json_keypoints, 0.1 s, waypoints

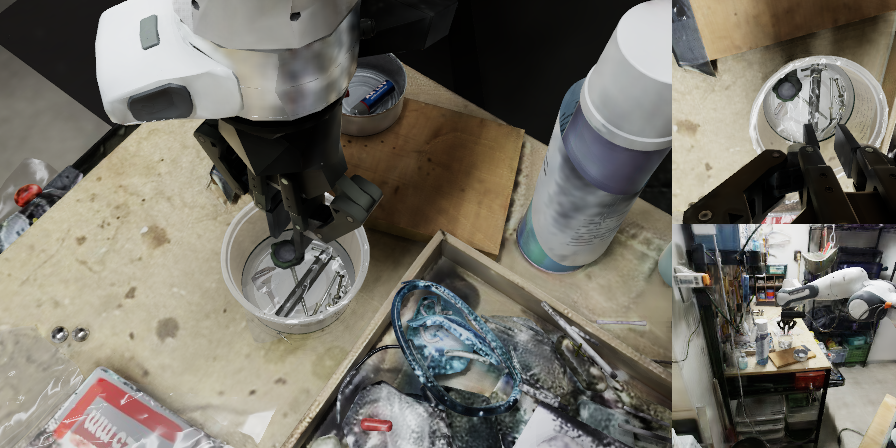R 757 -64 100, 8 0 -100, 54 84 5, 20. Camera 985 -31 552, -45 0 -89, 0 100 0
{"arm": {"points": [747.4, -64.1, 219.4, 746.4, -80.5, 98.9, 768.3, -46.8, 100.8]}}

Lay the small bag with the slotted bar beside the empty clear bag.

{"arm": {"points": [755.2, -65.1, 218.7, 753.3, -79.2, 97.9, 775.6, -45.7, 100.3]}}
